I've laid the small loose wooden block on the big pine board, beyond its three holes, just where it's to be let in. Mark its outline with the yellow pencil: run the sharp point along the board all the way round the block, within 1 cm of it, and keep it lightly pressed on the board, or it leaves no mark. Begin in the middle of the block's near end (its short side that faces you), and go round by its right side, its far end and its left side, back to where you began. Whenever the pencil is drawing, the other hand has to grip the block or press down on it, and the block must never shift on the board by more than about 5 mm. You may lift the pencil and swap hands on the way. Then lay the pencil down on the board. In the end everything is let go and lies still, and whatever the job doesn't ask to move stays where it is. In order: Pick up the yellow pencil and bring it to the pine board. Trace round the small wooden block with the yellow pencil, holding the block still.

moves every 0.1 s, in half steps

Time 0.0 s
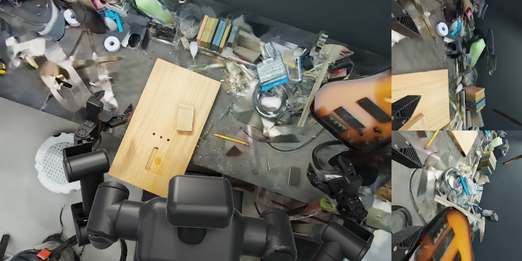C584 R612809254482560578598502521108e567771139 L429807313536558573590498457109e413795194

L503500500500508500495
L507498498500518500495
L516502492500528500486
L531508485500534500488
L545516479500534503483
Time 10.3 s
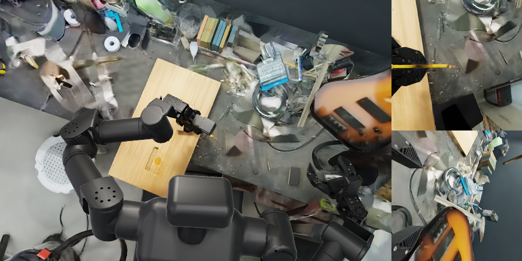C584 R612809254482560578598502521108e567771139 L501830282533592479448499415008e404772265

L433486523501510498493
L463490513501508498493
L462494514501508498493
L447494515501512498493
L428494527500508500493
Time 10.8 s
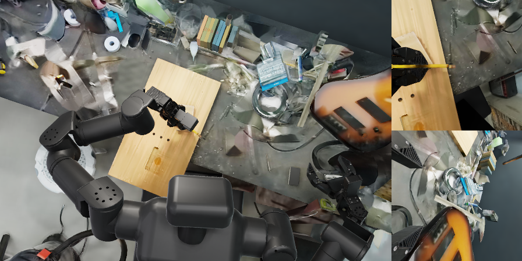C584 R612809254482560578598502521108e567771139 L486829286532592476441499419008e392765260

L462494514e477490483
L461498516501506498493e480492483
L449502512501514498493
L428504524502512501493
L461500516500506500493
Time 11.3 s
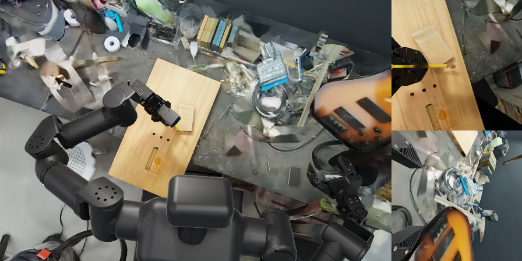C584 R612809254482560578598502521108e567771139 L472830290529592474435499424008e385761256

L464506516500508500493
L462510512501514498493
L454512516501512498493
L465508511501510498493
L472508512500506500493
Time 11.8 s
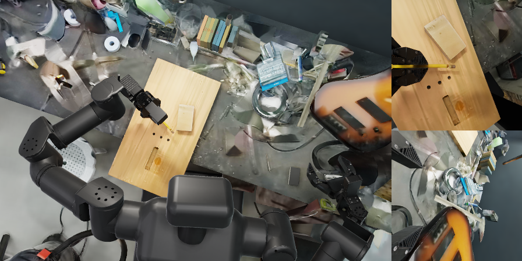C584 R612809254482560578598502521108e567771139 L462833292527592471428500431008e382758254

L490502507
L496506505501506498493
L498508503501508498493
L495510504500508500493
L498508503501506498493
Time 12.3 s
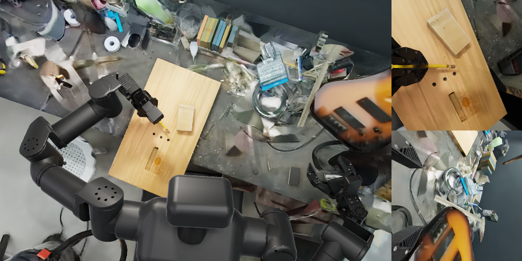C584 R612809254482560578598502521108e567771139 L459836293526592470425499434008e382758254

L501506506501506498493
L499506504
L500506503501506498493
L499504504501506498493
L505500504
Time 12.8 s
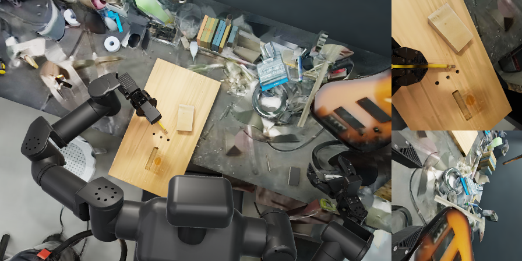C584 R612809254482560578598502521108e567771139 L458838293525592469423499437008e383759255

L506498505
L508496503
L506496502
L506494502
L506494502
L506494502
L506496502
L506496502
L506496502
L506496502
L506496502
L506496502
R496502505e500502503 L506496502
R483506520502496504500e505510511 L503498502
R464510543507490508500e509522521
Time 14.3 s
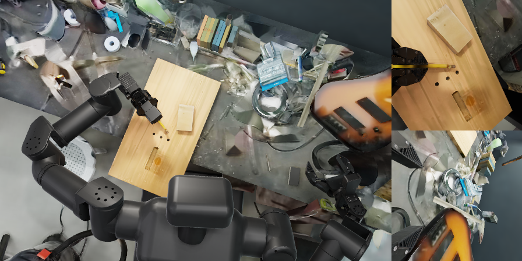C584 R610810257480558579597503523108e567772141 L459838293525592469422500437008e383759255

R445514562509486511500e514532532
R425516579512482514500e518538543
R407514593514478515500e521544553
R390510603513474517500e526546563
R374504608514468515500e529548573
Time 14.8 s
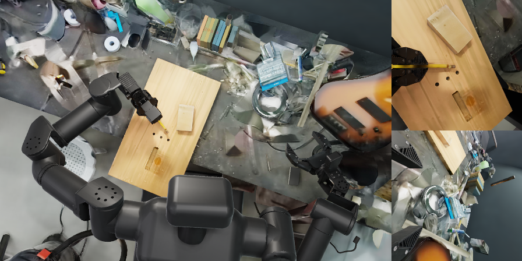C584 R591813275461548579592512538108e571781151 L459838294525592469422500437008e383759255

R358500607514464515500e528546580
R344494602513462512500e528542587
R336490593513460509500e528536590
R332488578512458507500e528528594
R335492560509456501500e529522596
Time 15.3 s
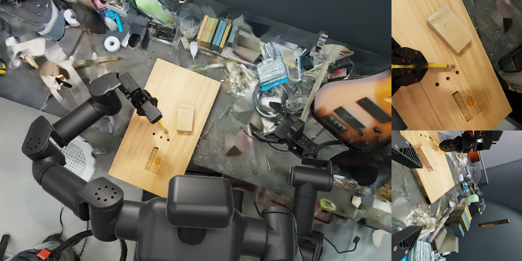C584 R548813300430535563570514570108e579791174 L459838294525592469422500437008e383759255

R339494544507456498500e528514594
R348498528508458493500e527506592
R362508513507460490500e525500585
R378518500504462488500e524494579
R399524493503466485500e523490574
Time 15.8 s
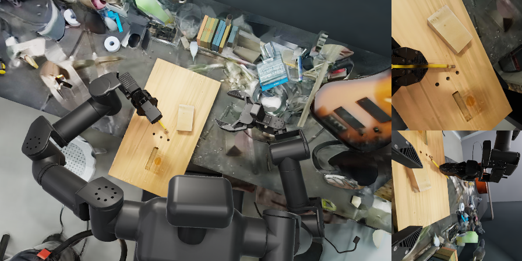C584 R514815304415538537542506591108e585792195 L459838294525592469422500437008e383759255

R418526487503470485500e522488565
R436530483502472484500e519486556
R455532484502478484500e515486548
R468526486501482488500e513486537
R478522489501488491500e510490527
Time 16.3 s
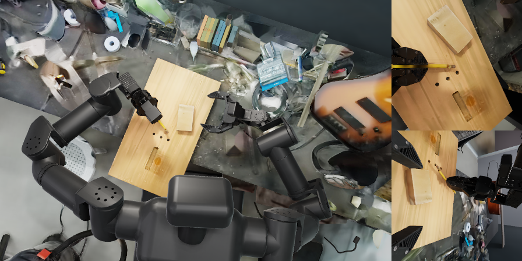C584 R500822300415548520524501597108e589789207 L459838294525592469422500437008e383759255

R489514495500492493500e507494515
R497506498e502496507
hold
hold
hold
hold
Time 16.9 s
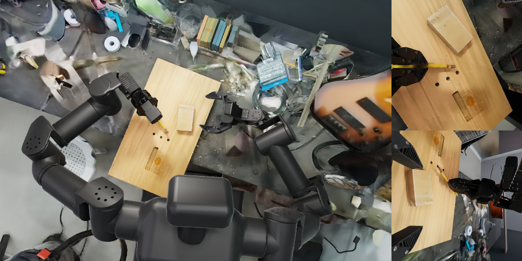C584 R499823300415550518521501598108e590788209 L459838294525592469422500437008e383759255

R496506502502500504460 L500512500
R492510507501498508460 L500524500
R491512506500498507460 L500524497500500503493
R490512507501498506460 L500526493
R486510509501498506460 L502528494
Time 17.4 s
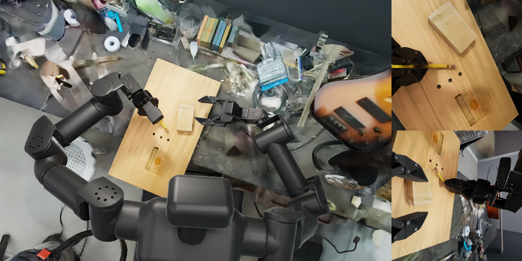C584 R498826302413546517520501598058e587790209 L459842295524592470422500437008e384761255

R486516509501498506460 L499524494
R485514511501498506460 L499516494
R487516511501498506463 L499510494
R487516511501498506475 L499508494
R489518509499500504489 L499506494498500499525
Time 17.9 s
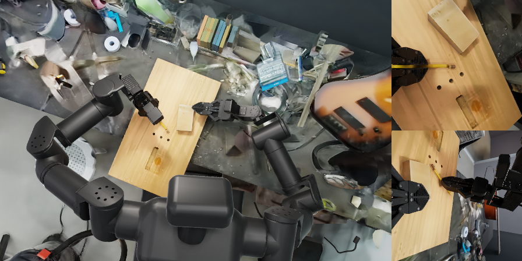C584 R495830304411542516518501598000e584791212 L459845294524592470422500437010e385762255

R489518509502498504500 L501504496498500499525
R490518507502498504500 L499498494500500500521
R491518506501498506500 L501492496500500500508
R493510502 L500492497
R496510502 L500490497509500509500
